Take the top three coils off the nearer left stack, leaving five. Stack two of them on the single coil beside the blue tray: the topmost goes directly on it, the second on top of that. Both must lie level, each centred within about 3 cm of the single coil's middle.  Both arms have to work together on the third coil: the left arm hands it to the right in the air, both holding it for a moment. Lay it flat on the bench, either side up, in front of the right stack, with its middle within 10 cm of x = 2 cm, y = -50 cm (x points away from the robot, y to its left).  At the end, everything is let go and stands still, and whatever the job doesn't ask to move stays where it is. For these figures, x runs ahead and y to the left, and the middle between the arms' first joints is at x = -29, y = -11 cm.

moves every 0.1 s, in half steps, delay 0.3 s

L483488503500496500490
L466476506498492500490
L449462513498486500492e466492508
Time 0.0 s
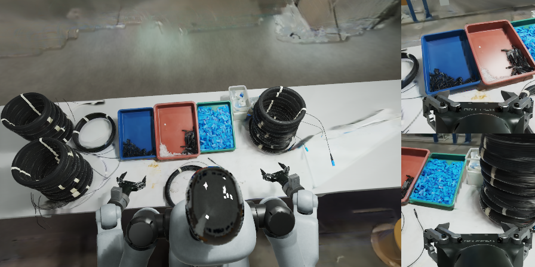C562 R588798363475557578595499531102e590758216 L414795352514556582598504480102e426750202

L440452516500484500500e455486510
L437454511498484502500
L435454513496484499500
L436448517498484500500e421434508
L431456512496482501500e420412504
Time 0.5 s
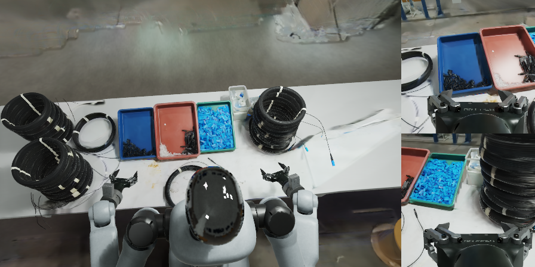C562 R588798363475557578595499531102e590758216 L403787354506557582600502491092e420748204

L431458510496484501500
L431456510496484501500
L429456510496482501500e447424515
L431456510496482501500
L431458512498482500500
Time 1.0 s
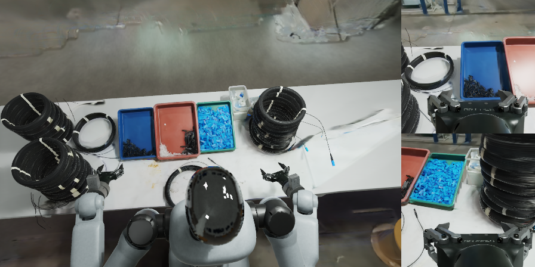C562 R588798363475557578595499531102e590758216 L387774358494559580600500507092e404735207

L431458512498484500500e462436522
L432460508496484499500e466432520
L432462504496482501500
L433466502498482502500
L435468500498482500500e481454517
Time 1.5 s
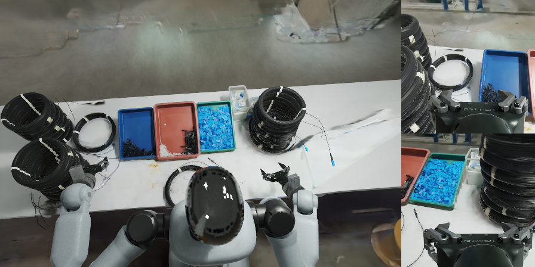C562 R588798363475557578595499531102e590758216 L370763361483561577597499522092e393719212

L434470496496480499500e483454517
L432472494496480499500
L430474492498480500495
L429476487498478500495
L432480484498478500500
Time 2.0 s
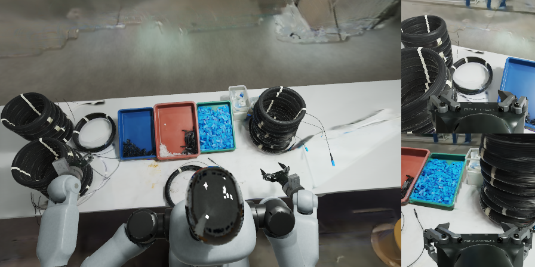C562 R588798363475557578595499531102e590758216 L354755360471564571592499539092e388709216

L432484484498478500500
L431488479498476498500
L431488477498476498500
L432490473498476500500
L434492472498476500500
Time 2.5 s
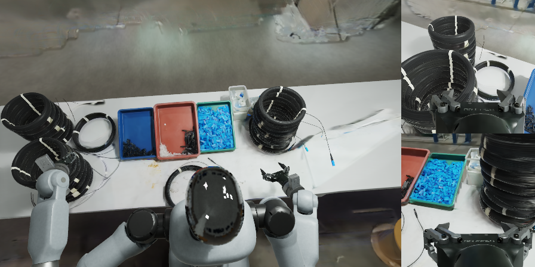C562 R588798363475557578595499531102e590758216 L336750356458565563583499556087e385706220

L434496470498476498500
L434498470500476498500e490518512
L435498468500476500500e490522512
L439500469498478498500
L440498471498478498500
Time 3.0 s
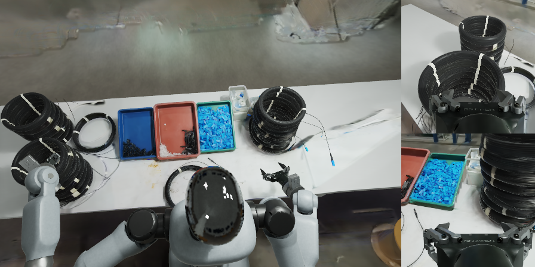C562 R588798363475557578595499531102e590758216 L319748349446567551568499573087e382705223

L447496476500480500500
L461498481500486500500e492514513
L477500490500492500500e494518509
L481500493500494498500
L479500492500492500500
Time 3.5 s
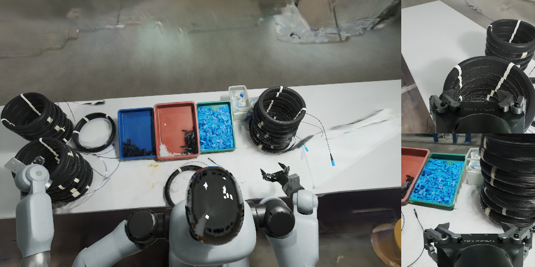C562 R588798363475557578595499531102e590758216 L305747341438568540553499585087e380708226

L477498490500492500500
L485500493500494500500
L487500494
L489500496500496500500
L487500494498496498500
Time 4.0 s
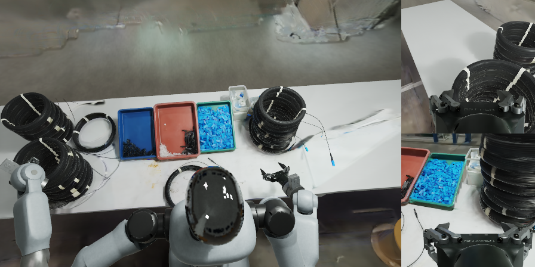C562 R588798363475557578595499531102e590758216 L300747338436568535548499588087e379710228

L489502494498496498500
L489500496500496500500e497510508
L494500499e497512506
hold
hold
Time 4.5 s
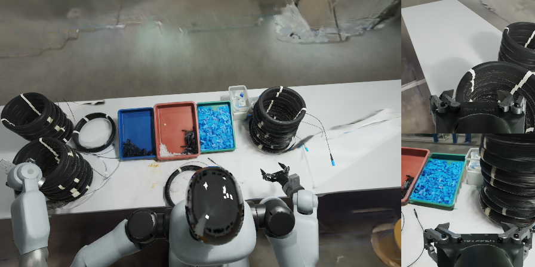C562 R588798363475557578595499531102e590758216 L297747337435568533544499590087e378710229

hold
hold
L493514495500496500484
L488528490498492500484
L483546483498488498489
L479554480499484496500
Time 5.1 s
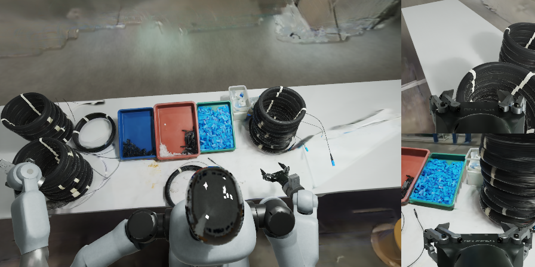C562 R588798363475557578595499531102e590758216 L297748336434568532543499590085e378711229

L486536485498490498500
L489532492498494498500
L488536490498494498500e497514506
L488540490498494498500e497516506
L492520497
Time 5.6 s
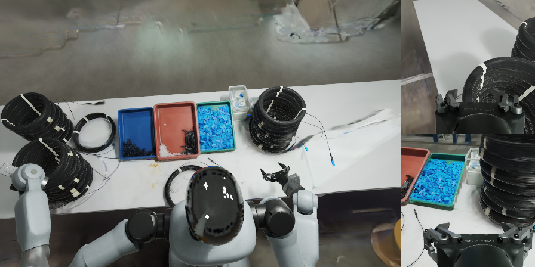C562 R588798363475557578595499531102e590758216 L293757333433570525535499594072e377711231

L494516499
L494518501
L496520499
L496516499
L496514499500498500500
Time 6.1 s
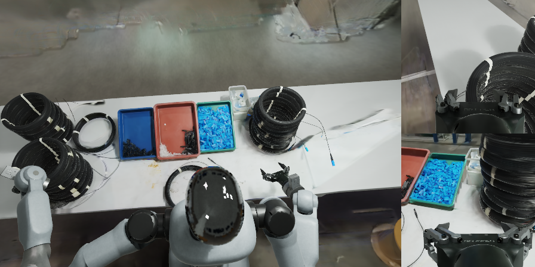C562 R588798363475557578595499531102e590758216 L290764331433571523532499595072e377713232

L498514500
L498512500
L496512499
L496510499
L500506500500500500460
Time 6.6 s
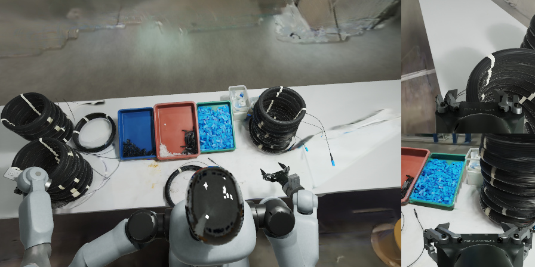C562 R588798363475557578595499531102e590758216 L290768331433571522531499595072e377713232

L500502500500500500460e500510502
L500500500500500500460e500510502
L500500500500498500460
L502500502500500500469
L502500502500500500470
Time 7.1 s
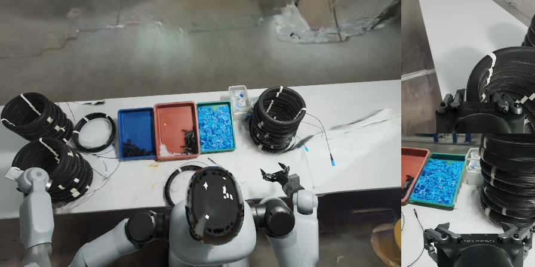C562 R588798363475557578595499531102e590758216 L289770331433571522531500595036e377713232

L502500502500500500470
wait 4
L505470507509502497490
L506442511517502495490
L508412526523498494490
L508400536527496495490
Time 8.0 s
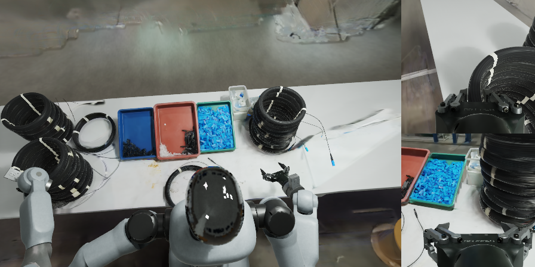C562 R588798363475557578595499531102e590758216 L289769331433571522530499595031e376714232

L514430555519494497490
L519466564510492500490e476486540
L526494570504494501490e475482550
L523494563502492502490
L523496563502490500490
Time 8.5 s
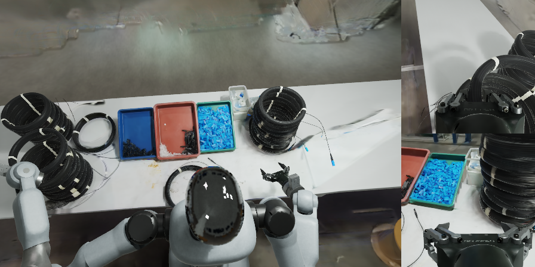C562 R588798363475557578595499531102e590758216 L294754340436570531527483595031e376716235

L525498565502492500490
L519496562502490500490
L519498562502490500490
L519496564502490500490
L520498560502490500490
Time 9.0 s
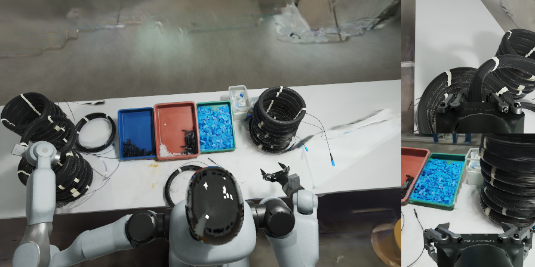C562 R588798363475557578595499531102e590758216 L301755358434570527521483596031e369712250

L517498562502490502490
L517500562502490502490
L517500562502490500490
L516502560502490500490
L514510557502490500490
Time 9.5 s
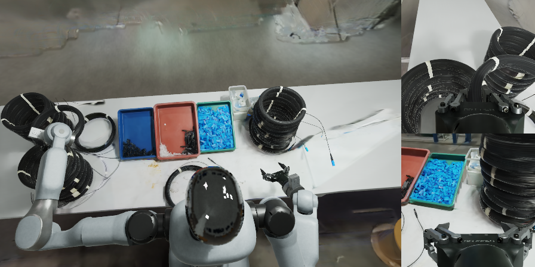C562 R588798363475557578595499531102e590758216 L309756375432570521513483598031e366710269

L516516558502490500490
L513524553502490500490
L513532551502492500490
L508542544502492500490e514482557
L507546542502492500490e514480555
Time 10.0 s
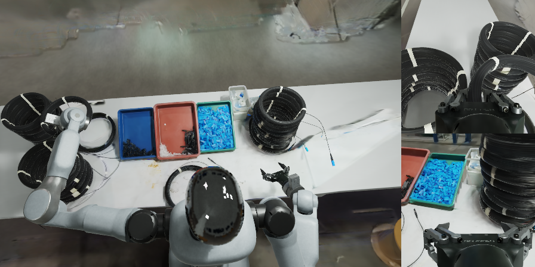C562 R588798363475557578595499531102e590758216 L316760391431570517507483598031e367708288

L500542533502494502490
L499548530504494503490
L496560520
L497562516
L492562509e511496528
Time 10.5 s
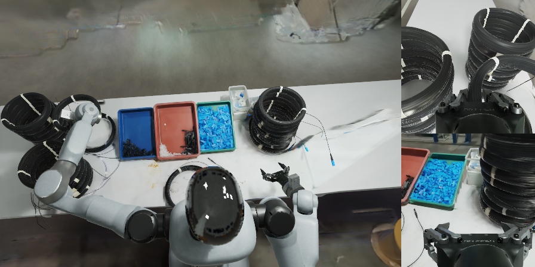C562 R588798363475557578595499531102e590758216 L320772401430570514502483598031e370706301

L493562507e511494528
L489554506
L488556508
L491564503
L489564502
